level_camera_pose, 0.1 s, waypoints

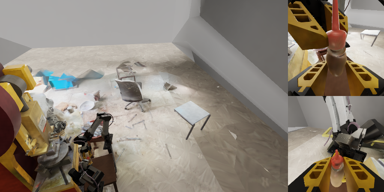R -522 1216 733, 45 23 -86, -88 -5 -47, 24. L -526 1282 727, 16 16 97, 98 12 -18, 38. Camera 2108, 0 58 82, 100 0 0
R370804433545523414412495453024 L369821432516516597598512482038

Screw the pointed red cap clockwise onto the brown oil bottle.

R363805432535523409406502465014 L362819431508516598599508491029
